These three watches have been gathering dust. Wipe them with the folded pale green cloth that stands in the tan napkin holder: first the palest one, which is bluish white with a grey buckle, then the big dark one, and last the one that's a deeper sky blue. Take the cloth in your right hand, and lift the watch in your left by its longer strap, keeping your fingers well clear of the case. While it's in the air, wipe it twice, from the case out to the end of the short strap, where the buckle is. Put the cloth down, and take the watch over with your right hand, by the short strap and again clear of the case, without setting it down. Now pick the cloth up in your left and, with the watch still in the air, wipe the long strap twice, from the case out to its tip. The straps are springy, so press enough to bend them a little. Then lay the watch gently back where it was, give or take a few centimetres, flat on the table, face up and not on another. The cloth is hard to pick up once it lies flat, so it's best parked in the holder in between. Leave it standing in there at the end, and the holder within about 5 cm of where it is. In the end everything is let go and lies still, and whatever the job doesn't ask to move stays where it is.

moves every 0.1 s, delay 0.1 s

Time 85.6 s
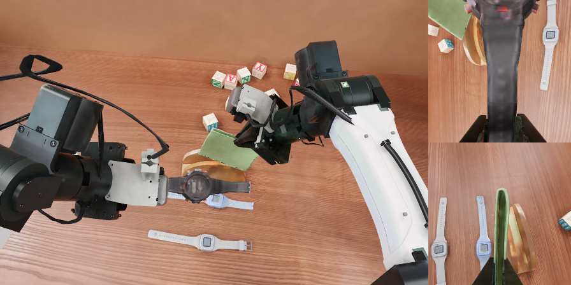C559 R512644335435574516523499597005 L473633309541585533495538408017

R489514510506492488497
R491512509505493490497
R491511508504494491497
R489512508503493492497
R490513505502494492497
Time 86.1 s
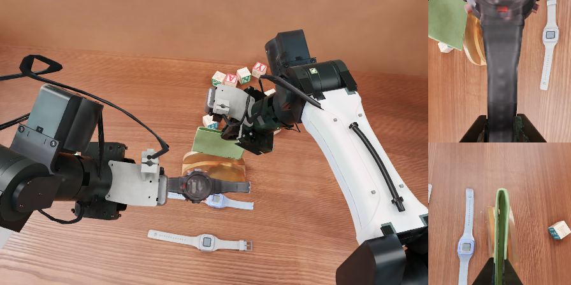C559 R506648340442580514510491599005 L473633309541585533495538408017

R491511505502495493497
R492510504503495493497
R492509504503495494497
R492510504502495494497
R493510503501496494497
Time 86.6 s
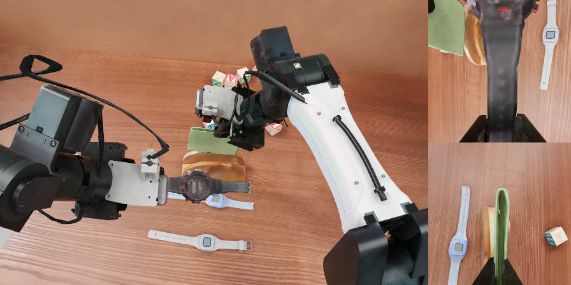C559 R504650342445582513505488599005 L473633309541585533495538408017

R495509501501497495497
R497507500501498496497
R497506499501499496497
R497505499500499497497
R497505499500499497497
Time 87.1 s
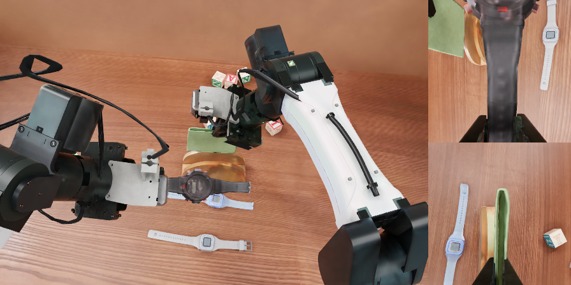C559 R503651343447584512502487599005 L473633309541585533495538408017

R498505500
R499504500
R500502500
hold
hold
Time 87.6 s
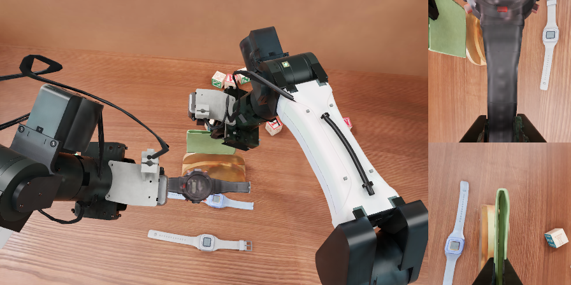C559 R502652343449585512501487599005 L473633309541585533495538408017

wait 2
R499504502
R499508503498500500497
R499516505495501500497
R498522506493501501497
R499526505492501501497
R499526504492501502497
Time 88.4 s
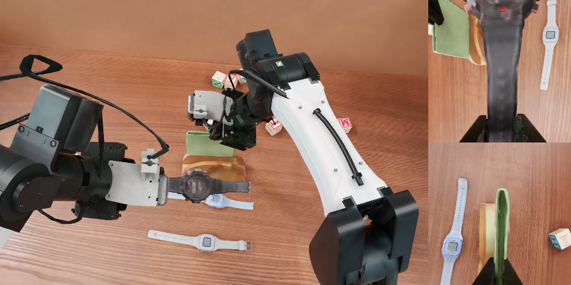C559 R502658344450586508501491600005 L473633309541585533495538408017

R501529502492501502497
R501531499492501502497
R501530498493501502497
R501532498493501502497
R502530496494501502497
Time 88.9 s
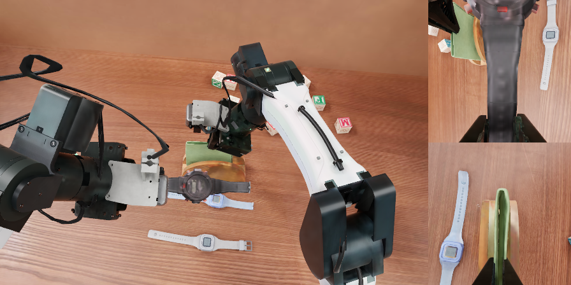C559 R501670345450587501501499600005 L473633309541585533495538408017

R502526496495501502497
R503517495496501502497
R503510495496501502497
R503508495496501502540
R503508495496501502540
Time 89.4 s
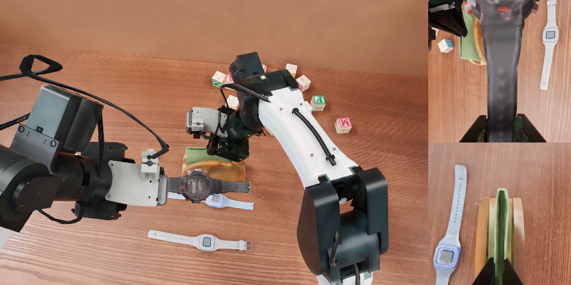C559 R501674345450587500500501600012 L473633309541585533495538408017

R503508496497501502529
R503508496497501502506
R503506497497501501500
R503502499
R502501500
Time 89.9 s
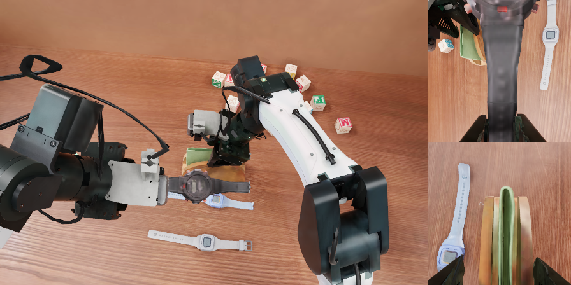C559 R501676344449586498501503600048 L473633309541585533495538408017

hold
R505491501500500500500
R508480502502500501500
R516463502505500501500
R520448501508500501500
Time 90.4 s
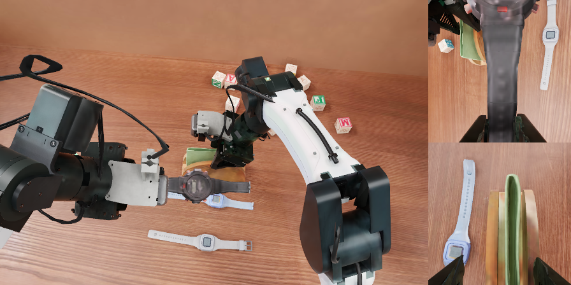C559 R503676343449586495502507600048 L473633309541585533495538408017

R523434493512499500500
R523421487517498500500
R515432490517498500500
R517441482515498498500
R520452473512499496500
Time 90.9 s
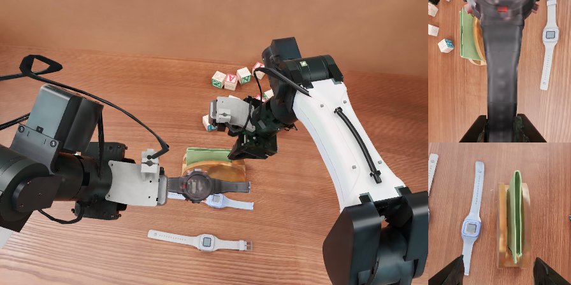C559 R512655339448585504502497600048 L473633309541585533495538408017

R523454464513500495500
R522448461517500495500
R518453459519500494500
R513463463519500494500
R510475467516501494500
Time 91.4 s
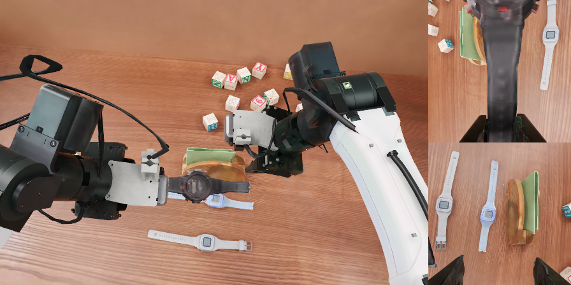C559 R519641323451586517502482598048 L473633309541585533495538408017

R507483472513501494500
R503488476512501495500
R502489480511501496500
R502489482509502496500
R502489485508502497500
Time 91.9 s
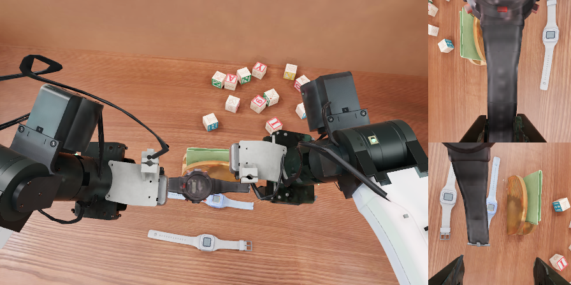C559 R520638315454585526500471596048 L473633309541585533495538408017

R502490488507502497500
R502490489507502497500
R501490490507502497500
R501490489507502498500
R502490491507502498500
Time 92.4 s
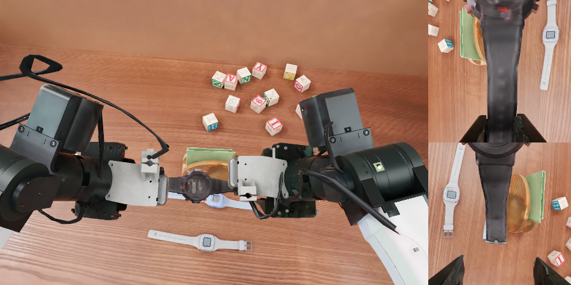C559 R520638310455584530500466594048 L473633309541585533495538408017

R502490494506502498500
R501491497505502498500
R501492498504502499500
R501491498504502499500
R501492498504502499500
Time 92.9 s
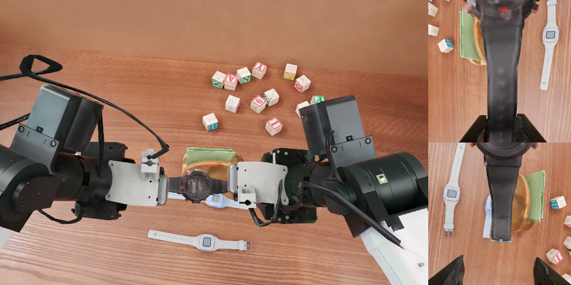C559 R520637309456584532500464593048 L473633309541585533495538408017

R501492498504501499500
R501495499
hold
hold
hold
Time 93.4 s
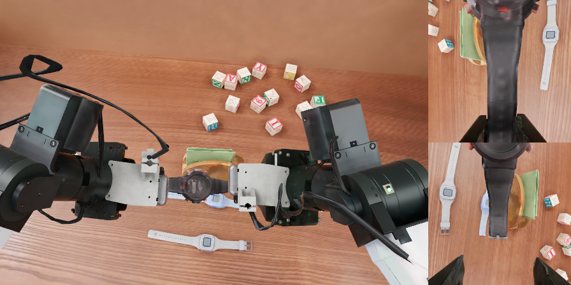C559 R521635309457583536501461592048 L473633309541585533495538408017

hold
R497510501498500501500
R495519502497499501500
R493525503496499502500
R491524504496499502500
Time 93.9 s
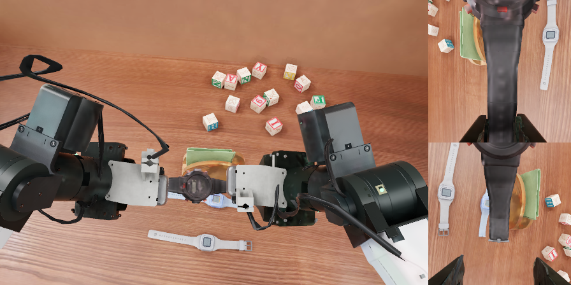C559 R520638309457583536501461592048 L473633309541585533495538408017

R491521503496499503500
R491520503496499503500
R492517502496498503500
R493513500495498502500
R493509502496498502500
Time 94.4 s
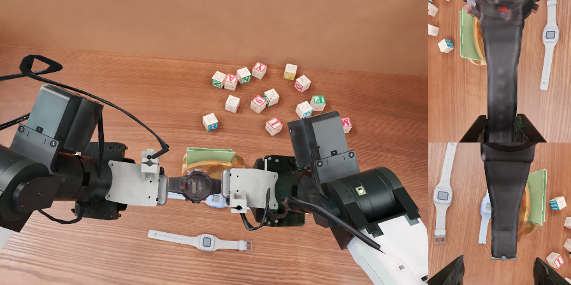C559 R518645311456583535502462592048 L473633309541585533495538408017

R491507504498499503500
R490507506499499503500
R491509505499499503500
R492509504498499502500
R494508502497499502500
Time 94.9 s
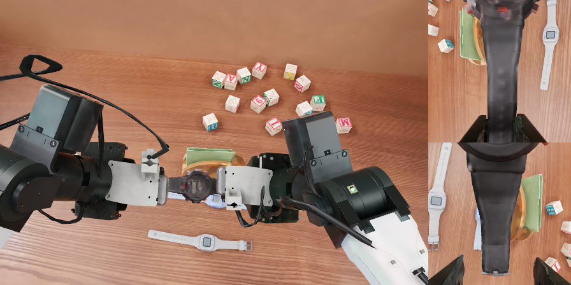C559 R516646313454581537502459591048 L473633309541585533495539408017

R495507501497499501500
R496506500497499501500
R496506500497499501500
R497506500497499501500
R497506500497499501500
R497505500498499501500
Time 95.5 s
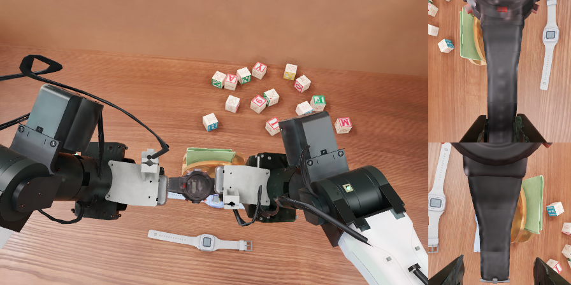C559 R515647314454581536502460592048 L473633309541585533495539408017

R498503500
hold
hold
hold
hold
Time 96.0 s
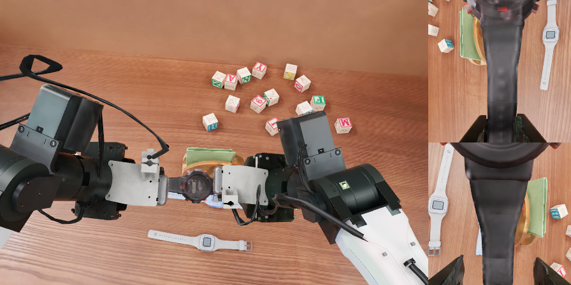C559 R515647314453581535502462592048 L473633309541585533495539408017

hold
R500500500500500500460
R500500500500500500460
R500500500500500500475
R500500500500500500484
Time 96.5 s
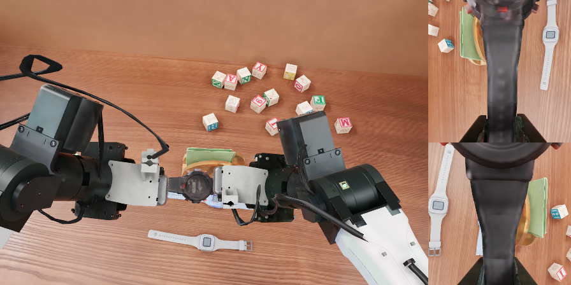C559 R515648314453581535502462592018 L473633309541585533495539408017

R500499500500500500484
R500500500500500500484
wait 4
L500500500500500500532
L500500500500500500532
L500500500500500500523
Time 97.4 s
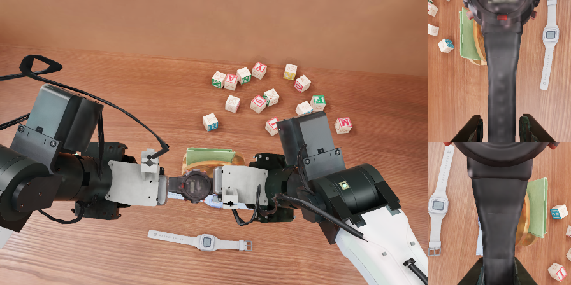C559 R515648314453581535502462592018 L473633309541585533495539408035

hold
hold
hold
hold
L496492496
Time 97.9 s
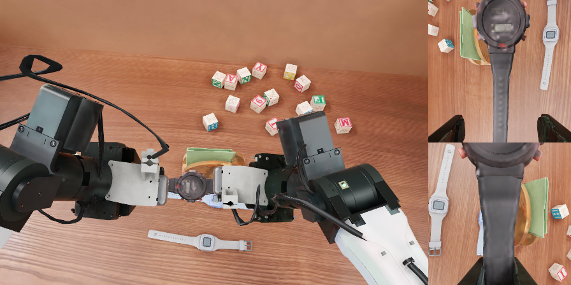C559 R515648314453581534502462592018 L473633309541585533495539408047

L492483493
L496484501498500499500
L504489513496501498500
L514506522492502498500
L519519526490503499500
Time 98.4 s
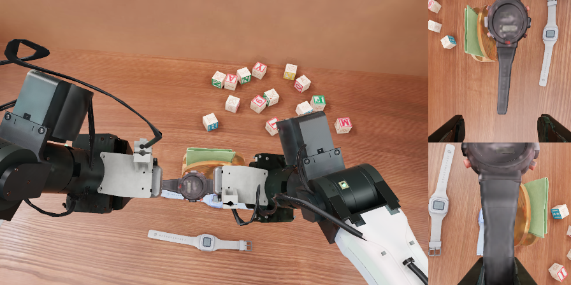C559 R515648314453581534502462592018 L472629310540586532498535407047

L521523526490502498500
L523521528491502497500
L524520528491501496500
L525520528491501496500
L525522527491500496500
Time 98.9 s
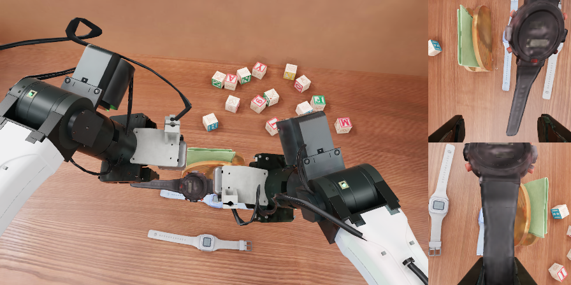C559 R515648314453581534502462592018 L480641323540590517496520402047

L526522527491500496500
L526523525491500496500
L527524525492500496500
L527525524492500497500
L527523522492500497500
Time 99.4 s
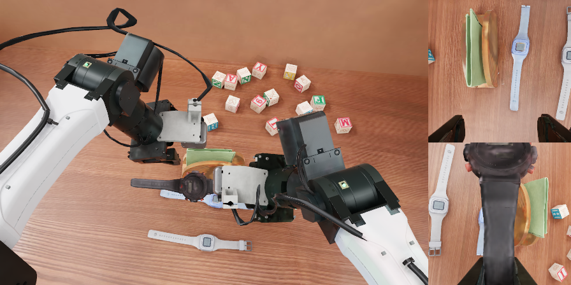C559 R515648314453581534502462592018 L487650334541591509498510401047

L522516514494500497500
L519514511494500497500
L518511510495501497500
L518512509495501497500
L515514505494501498500
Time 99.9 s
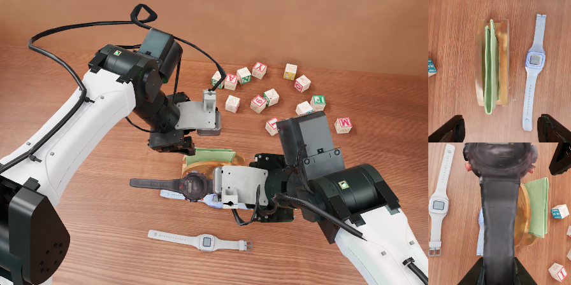C559 R515648314453581534502462592018 L493658343542590504499505400047

L514511503495501498500
L513509502496501498500
L512508501496501498500
L512508501496501498500
L511509501495501499500
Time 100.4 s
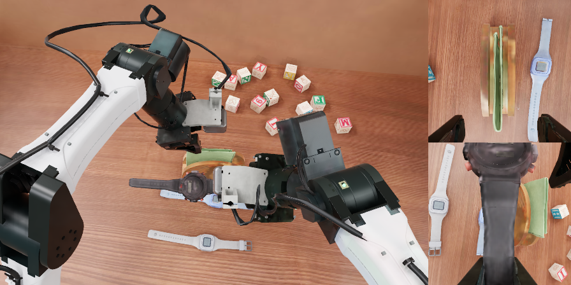C559 R515648314453581534502462592018 L495660345543590502499502400047

L511509500495501499500
L510508499496501499500
L508505497497501498500
L507504497497501498500
L507503497497501498500
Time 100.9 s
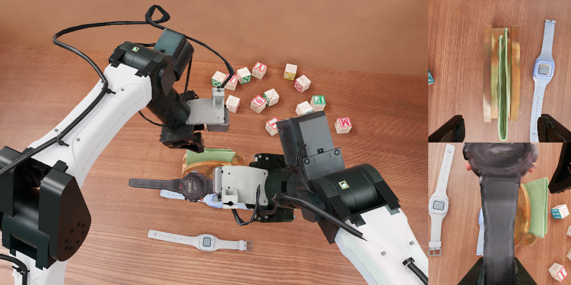C559 R515648314453581534502462592018 L496662346543590500500500400047

L507503497497501499500
L507503497498501499500
L506504497
L504503497
L502503499
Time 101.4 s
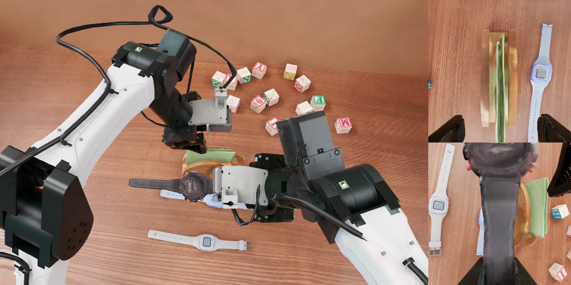C559 R515648314453581534502462592018 L498662346544590499499499400047

L500503500
hold
hold
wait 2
L498511499499499500500
L495522498498498501500
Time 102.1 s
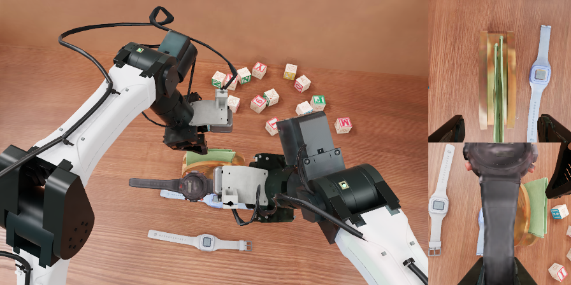C559 R515648314453581535502462592018 L499663346544590499499499400047

L499530494496499502500
L505530494496500502500
L508524497
L507523495498500501500
L503515495
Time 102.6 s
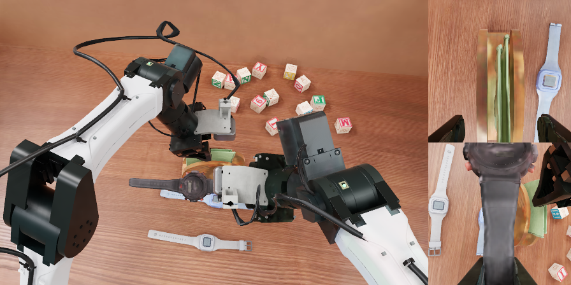C559 R515648314453581535502462592018 L501672346544590498499498400047

L499509496
L498505497
L498505497
L498505497498499501460
L498504497499499501460
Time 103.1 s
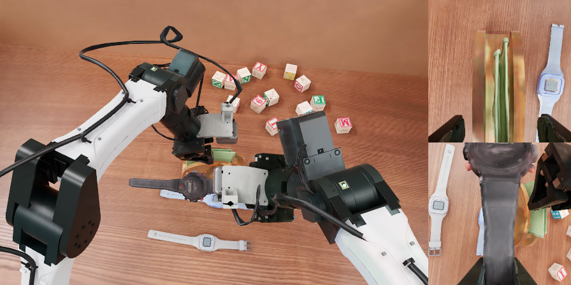C559 R515648314453581535502462592018 L501674346544590497499497400037

L498504497499500501474
L498503498499500501493
L498503497
L498503497
L498502497
L499490500501500500496
L500478504504500499496
L501466505506500499496
L502453505507500499496
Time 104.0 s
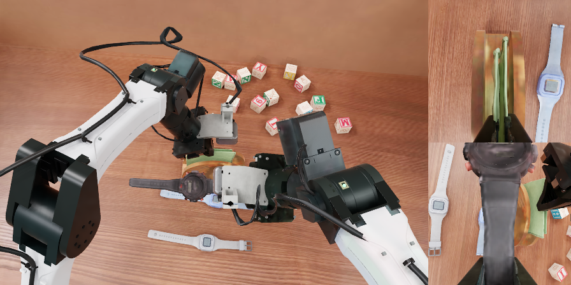C559 R515648314453581535502462592018 L501674345544590496500496400005

L504443509511500497496
L506436510513500496496
L504434507514500496496
L503430506516499496496
L497432501514497495496
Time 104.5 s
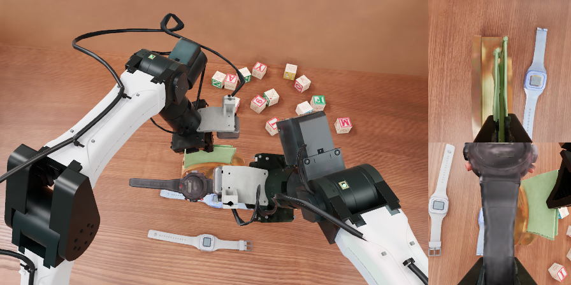C559 R515648314453581535502462592018 L501664343542591497499497400005

L490436496512495495496
L480436490508490491496
L472438484505487488496
L463439478501483484496
L460439477500481482496
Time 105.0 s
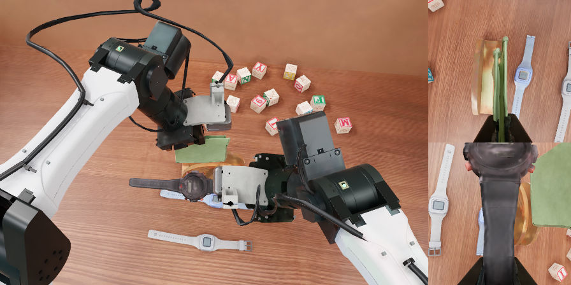C559 R515648314453581535502462592018 L495648337547588505508502400005

L463440476500480480496
L467442475499481479496
L473449475498481478496
L476455476497482478496
L482462477496483478496
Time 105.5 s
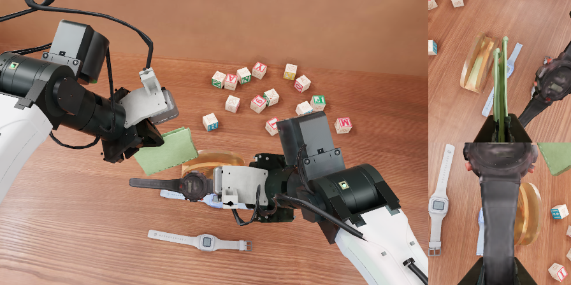C559 R515648314453581535502462592018 L478631326562576516536490407005

L486466479496484478496
L493472480496485477496
L496476480495485477496
L500482480494486476496
L503485482493486476496
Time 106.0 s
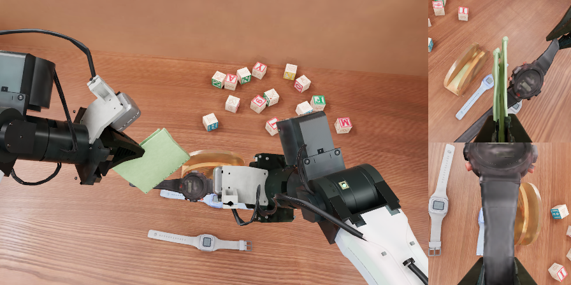C559 R515648314453581535502462592018 L473628319574563525550475417005

L504487483492487477496
L503487484492488479496
L502487486493490482496
L501485490495493487496
L500486492496494489496
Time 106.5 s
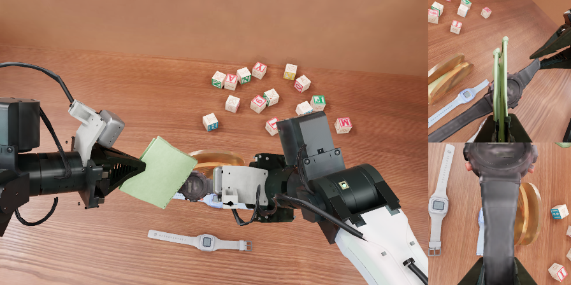C559 R515648314453581535502462592018 L475629313582546533554454430005

L500486494498494489496
L500488492498493488496
L500487492497493488496
L499487493498495491496
L499486496499497494496
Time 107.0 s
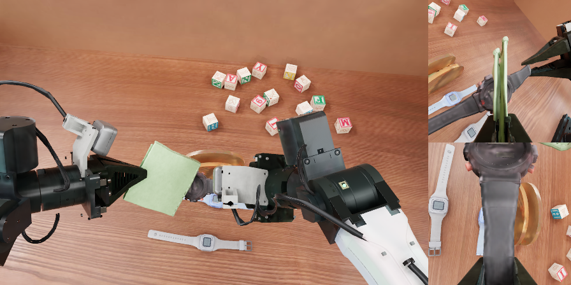C559 R515648314453581535502462592018 L475630311584539537553445436005

L499485499502498496496
L499484500504499497496
L498484499505499498496
L498484499505500498496
L499486500505500499496
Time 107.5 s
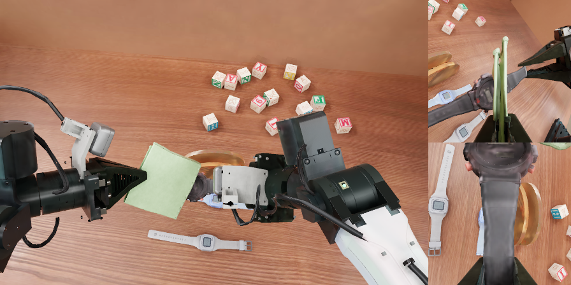C559 R515648314453581535502462592018 L475630311585537538553441439005

L499489501504500499496
L499491502503500500496
L499492501
L500493501
L500495501
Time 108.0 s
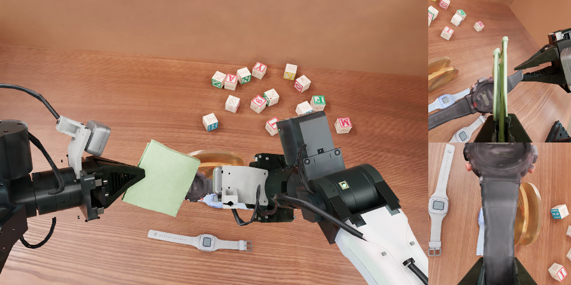C559 R515648314453581535502462592018 L475628311585535538552442437005

L500498500
hold
hold
hold
L504507503
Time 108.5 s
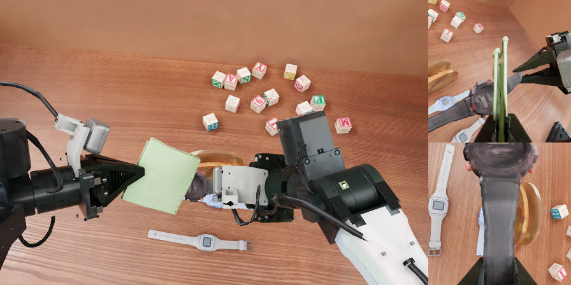C559 R515648314453581535502462592018 L475627311585535539552442437005

L507514506
L509527511
L510545513495499501496
L498552513492498502496
L486548511491497502496
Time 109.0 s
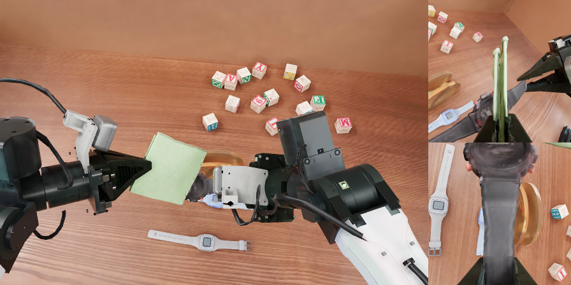C559 R515648314453581535502462592018 L477630315586531540550446432005

L481543511494498501496
L482541510497500501496
L481544509497502501496
L479545509498503500496
L486534504499503500496
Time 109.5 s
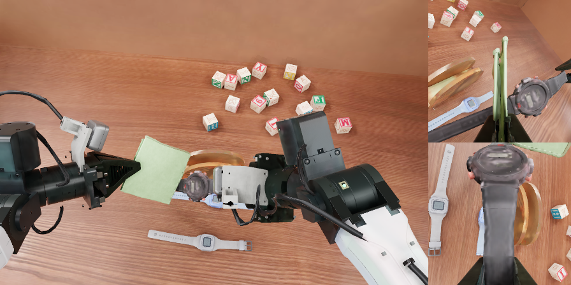C559 R515648314453581535502462592018 L469643321584535542554443438005

L485533502500504500496
L481533504500504500496
L484530503499503500496
L485527504501503500496
L484522506503503499496
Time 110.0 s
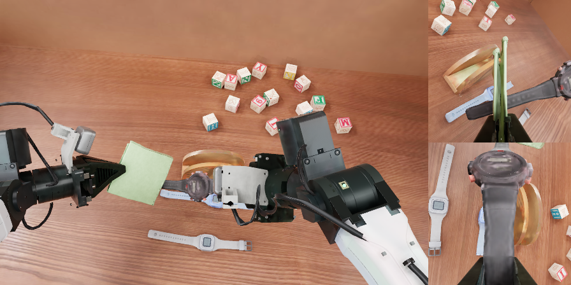C559 R515648314453581535502462592018 L460654325584536541554442439005

L479527509501503499496
L478527510502503500496
L472512505505503500496
L467499500505503500496
L476494500509504501496
